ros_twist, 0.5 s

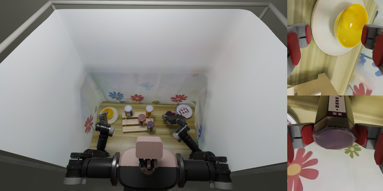R 537 -222 85, 62 13 -77, -19 98 2, 55. L 475 398 82, 52 12 -84, 82 18 54, 106. Camera -84 18 1314, 57 2 -82, 2 -100 0

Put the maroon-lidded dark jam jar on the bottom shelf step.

right_twist: {linear: {x: -0.003, y: -0.004, z: 0.004}, angular: {x: -0.02, y: 0.03, z: -0.01}}
right_gripper: {position: 0.004}
left_twist: {linear: {x: 0.000, y: 0.000, z: 0.000}, angular: {x: 0.00, y: 0.00, z: 0.00}}
left_gripper: {position: 0.106}
